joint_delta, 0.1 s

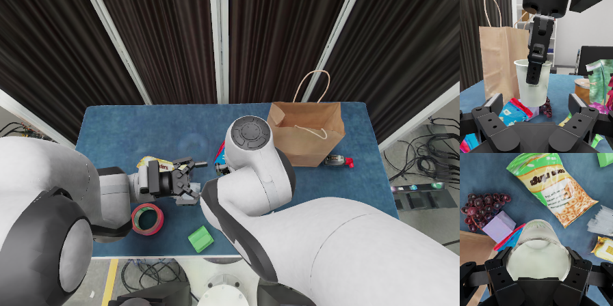R joints -1 -4 28 -147 0 152 148, 436 -40 171, 15 5 -99, -23 97 1, 66. L joints -22 19 27 -150 -98 89 120, 409 54 160, 21 -97 -10, -98 -21 1, 85. Camera 179 -33 869, 41 3 -91, 4 -100 -1

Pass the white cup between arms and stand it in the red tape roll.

R505504508510492480518499 L508523490502478469525500
